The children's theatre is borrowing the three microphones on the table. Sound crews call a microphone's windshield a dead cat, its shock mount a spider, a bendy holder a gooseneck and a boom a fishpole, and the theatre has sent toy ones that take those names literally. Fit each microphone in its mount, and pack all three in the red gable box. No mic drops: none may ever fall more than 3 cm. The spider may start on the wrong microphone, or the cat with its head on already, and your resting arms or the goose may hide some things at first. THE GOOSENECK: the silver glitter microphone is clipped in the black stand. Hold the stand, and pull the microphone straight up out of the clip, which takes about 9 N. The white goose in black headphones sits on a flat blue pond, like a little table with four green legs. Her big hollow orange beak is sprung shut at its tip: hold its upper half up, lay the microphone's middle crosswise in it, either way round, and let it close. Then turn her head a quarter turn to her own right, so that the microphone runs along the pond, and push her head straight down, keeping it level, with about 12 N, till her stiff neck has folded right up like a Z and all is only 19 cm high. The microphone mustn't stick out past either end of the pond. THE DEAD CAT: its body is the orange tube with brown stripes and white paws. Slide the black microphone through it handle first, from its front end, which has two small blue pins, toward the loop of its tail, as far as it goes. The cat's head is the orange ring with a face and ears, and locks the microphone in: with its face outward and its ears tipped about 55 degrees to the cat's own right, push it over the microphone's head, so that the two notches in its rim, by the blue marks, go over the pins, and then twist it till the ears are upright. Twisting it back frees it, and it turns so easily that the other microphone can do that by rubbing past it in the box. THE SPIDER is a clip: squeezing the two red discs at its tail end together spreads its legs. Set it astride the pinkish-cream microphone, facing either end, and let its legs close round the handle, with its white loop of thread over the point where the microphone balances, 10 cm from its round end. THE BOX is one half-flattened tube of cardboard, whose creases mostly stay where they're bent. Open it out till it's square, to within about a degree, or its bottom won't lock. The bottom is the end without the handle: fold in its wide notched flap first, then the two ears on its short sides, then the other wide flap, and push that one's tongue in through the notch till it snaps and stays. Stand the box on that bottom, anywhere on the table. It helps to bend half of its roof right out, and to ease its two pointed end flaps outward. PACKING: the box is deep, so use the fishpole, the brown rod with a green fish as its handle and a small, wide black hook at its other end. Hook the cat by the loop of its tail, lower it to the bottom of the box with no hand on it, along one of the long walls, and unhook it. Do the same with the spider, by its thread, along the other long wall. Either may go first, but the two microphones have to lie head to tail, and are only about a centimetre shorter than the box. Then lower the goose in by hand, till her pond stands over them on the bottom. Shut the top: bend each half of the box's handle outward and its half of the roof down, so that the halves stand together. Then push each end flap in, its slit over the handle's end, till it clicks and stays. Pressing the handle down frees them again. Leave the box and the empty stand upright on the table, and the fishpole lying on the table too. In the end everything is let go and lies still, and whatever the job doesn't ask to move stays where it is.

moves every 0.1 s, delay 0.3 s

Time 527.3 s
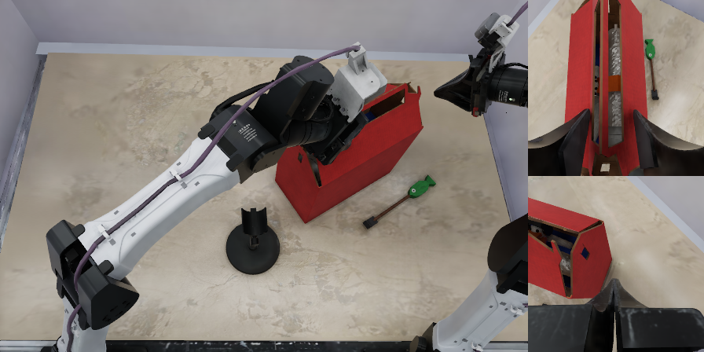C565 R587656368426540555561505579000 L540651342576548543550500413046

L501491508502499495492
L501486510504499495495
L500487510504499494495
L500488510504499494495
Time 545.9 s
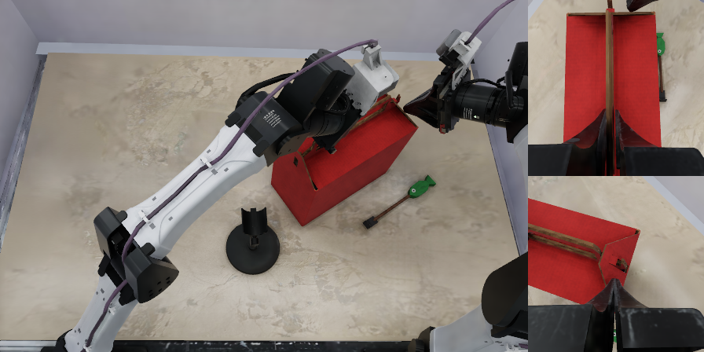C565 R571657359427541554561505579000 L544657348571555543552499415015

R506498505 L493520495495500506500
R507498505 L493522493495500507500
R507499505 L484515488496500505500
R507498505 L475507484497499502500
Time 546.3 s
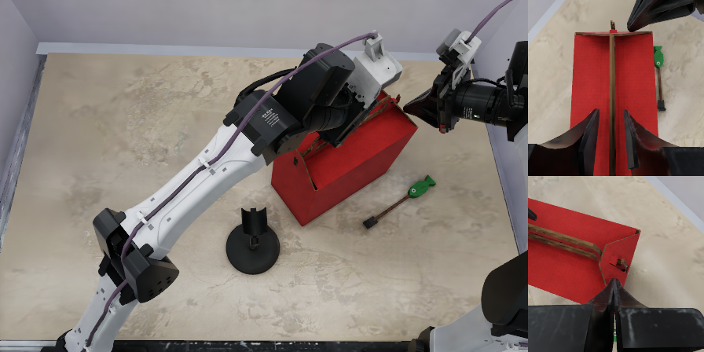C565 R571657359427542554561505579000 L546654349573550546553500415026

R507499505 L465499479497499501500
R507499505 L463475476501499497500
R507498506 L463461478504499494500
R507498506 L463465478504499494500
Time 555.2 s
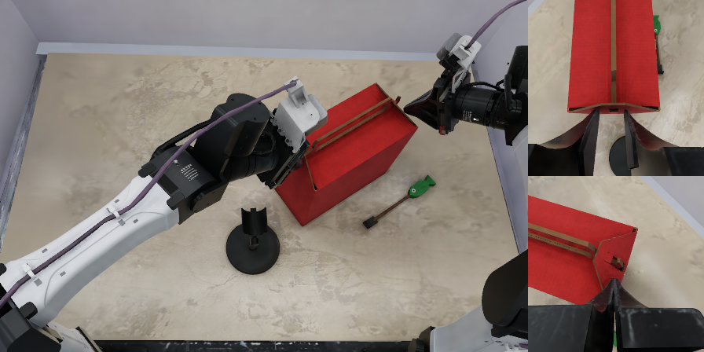C565 R572659360426540555560503580000 L521657333575547546552499415026

R490500493497499502500 L514503509
R490500493497499502500 L513503509
R490501493496498502500 L513502508
R490501493496498502500 L513500507
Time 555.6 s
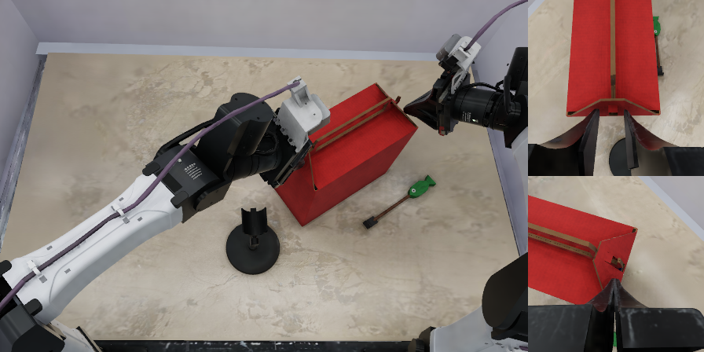C565 R572659360427540555561501579000 L522658333576547546552499415026

R490501493496498502500 L513500506
R490501493496498502500 L513500507
R490501493496498502500 L513500507
R490501493496498502500 L513501507
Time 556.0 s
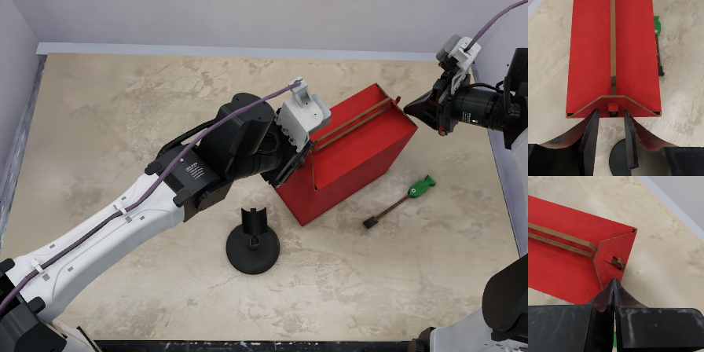C565 R572659360427540556561501579000 L522658334576547546552499415026

R490501493497498502500 L513500507
R491501493497498503500 L512500506
R491501494497498503500 L512500507
R492501494497498503500 L512500506
R493501494497498503500 L513500506
R493501494497498503500 L513500506
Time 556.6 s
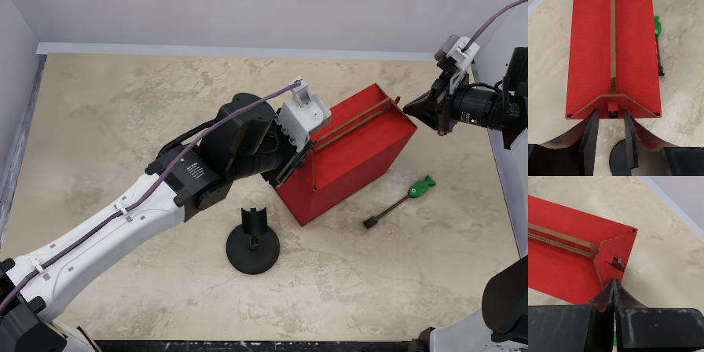C565 R571658359427540556561500579000 L522658334576547546552499415026

R493501494497498503500 L513500506
R493501494497498503500 L512500507
R493501494497498503500 L512500507
R493501494497498503500 L510500507
R493501495497499503500 L508498505
R493501495497499503500 L508498505
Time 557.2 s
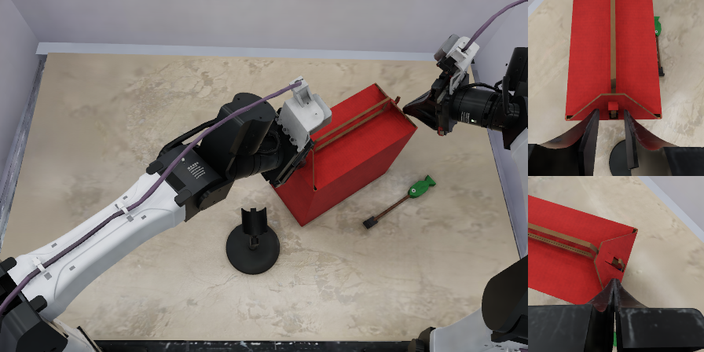C565 R571658359427540556561500579000 L523659334576547546552499415026

R493501495497499503500 L509498505
R502498499497499504500 L498496499500499500500
R510495503497498504500 L488494493499500501500
R517492508498499504500 L481489489
R523493513498499504500 L476485482
R532495518 L472482480500501500540
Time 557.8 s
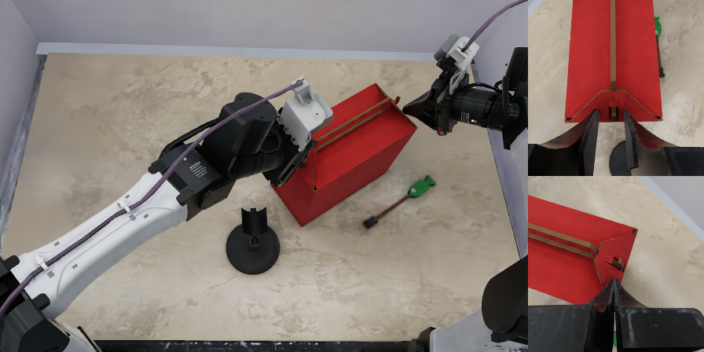C565 R571658359427541555561501579000 L523659334576547546552499415026

R538493521503502500500 L471482480500501500540
R540491518505503498540 L473477482500501500540
R539489514506502498540 L476475484500501500522
R536489511507502497540 L480475486500501500517
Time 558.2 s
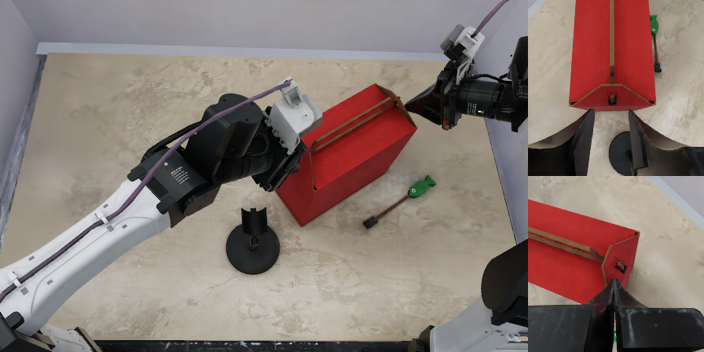C565 R572656360424540550559510580000 L518654330576546546552499415050

R530492511507501497540 L486480490500501500508
R533492508507501498540 L486477489500500500500
R537488506507501498532 L483476487
R538487507507502497509 L485479489
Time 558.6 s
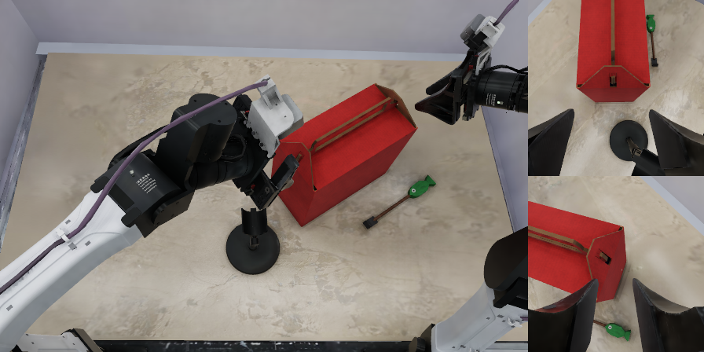C565 R578653362424540551560511580048 L512648326576545546552499415085

R536490506506502497500 L488482492
R529494505505501497500 L494486496
R525496506505501497500 L497492498
R526497506505501497500 L497493499
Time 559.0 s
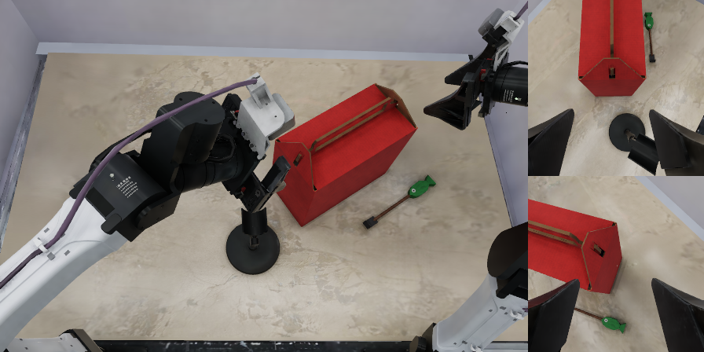C565 R584650362424540552560510579086 L508644324576546546552499415086

R527497507506502497500 L498492499
R526498508506502497500 L498492499
R524500509506502497500 L498491500
R522501510506502497500 L498491500
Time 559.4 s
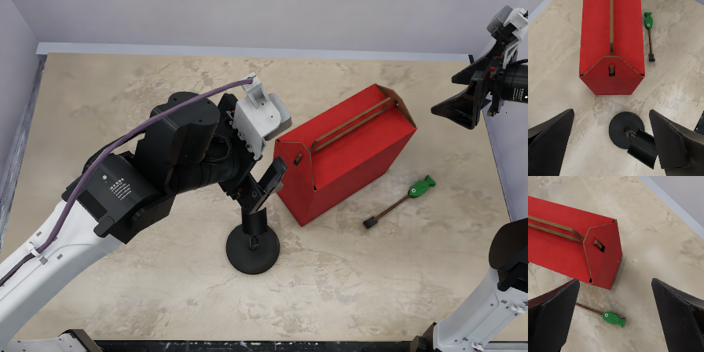C565 R585648361424541551559511580086 L507643323576546546552499415086

R522501511507502497500 L498491500
R522500511507502497500 L498491500
R522500511507502497500 L498491500
R522500511507502497500 L499492500
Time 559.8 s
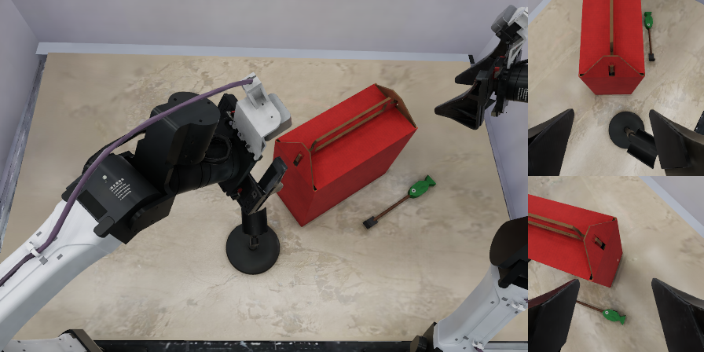C565 R586647360424541550559511580086 L507643323576547546552499415086

R522500512508502497500 L499493499
R522500512508502497500 L499493499
R522500512508502497500 L499493499
R522500512508502497500 L499493499
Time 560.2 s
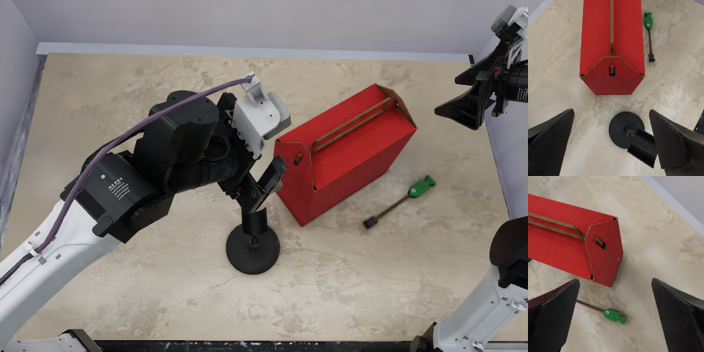C565 R586647360424541550559512580086 L507643323576546546552499415086

R522500512508502497500 L499493499
R522500512507502497500 L499494500
R520500512507502497500 L499495499
R514500510506501498500 L499495500
R507499507505500498500 L499495500
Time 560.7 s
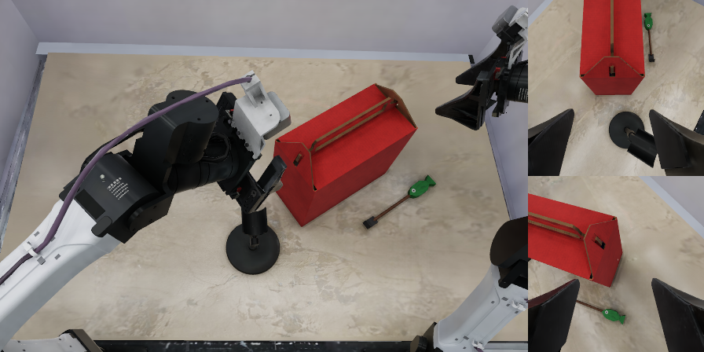C565 R587647360424541551559511580086 L507642323576546546552499415086

R505498506504500498500 L499495500
R505499505504500499500 L499495500
R505499505503500499500 L499495500
R505499505503500499500 L499495500
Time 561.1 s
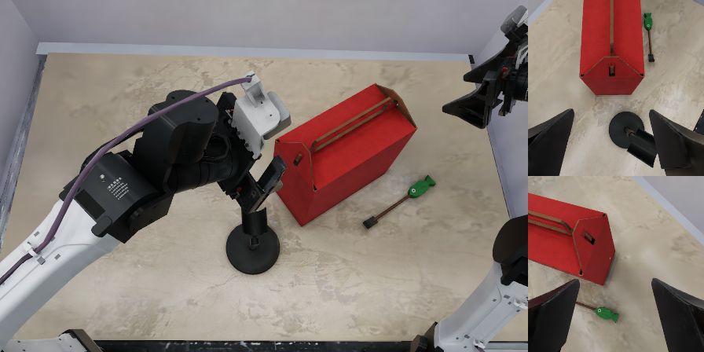C565 R590648361425540553560508579086 L507642323576546546552499415086

R505499505503500498500 L499496499
R505499505503501499500 L499498499
R505499505503501499500
R505499504503501499500
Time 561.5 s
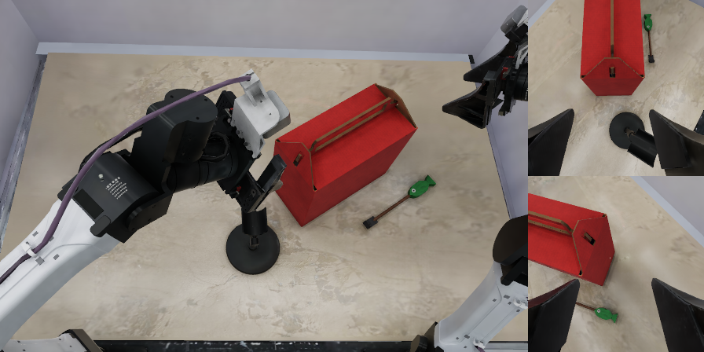C565 R590648362425540553560508579086 L507641323576546546552499415086

R505500503
R504500503
R504500502
R504500502
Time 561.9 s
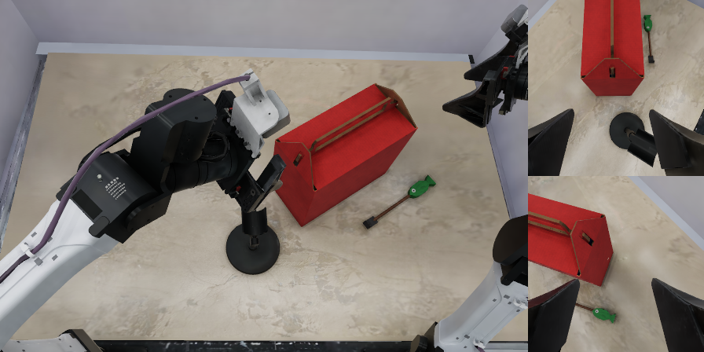C565 R591648362425540553560506580086 L507641323576545546552499415086

R504500502
R504500502
R504500502
R504500502
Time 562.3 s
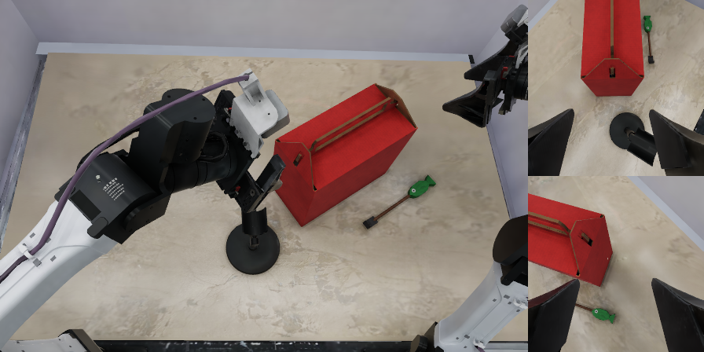C565 R591648362425540553560506580086 L507641323576545546552499415086

R504500502
R504500502
R504499501
R503498501
R502498500
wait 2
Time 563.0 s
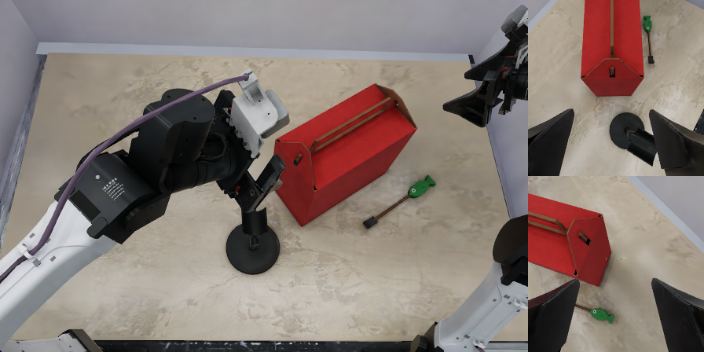C565 R591648363426539554560505579086 L507641323576545546552499415086

hold
hold
hold
hold
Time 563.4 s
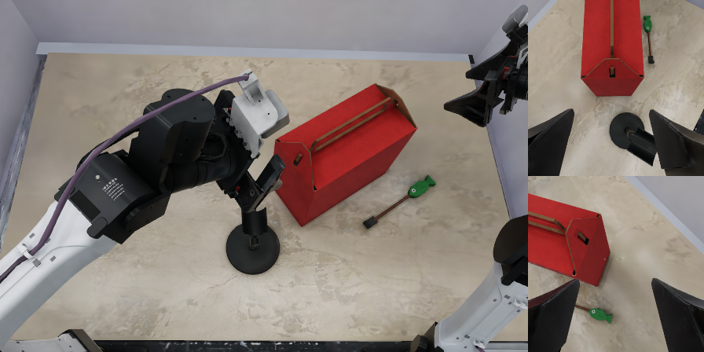C565 R592648363426539554561505579086 L507641323576545546552499415086

done
